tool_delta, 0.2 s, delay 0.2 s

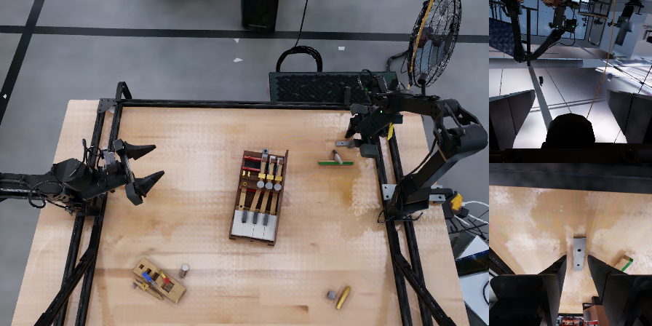R 365 1026 553, -34 94 -3, 7 0 -100, 31. L -210 828 386, 92 -9 39, -37 16 92, 80. Camera 1040, 2 91 42, 100 -2 0

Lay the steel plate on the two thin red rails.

R500500501500500500496 L500500500500500500500
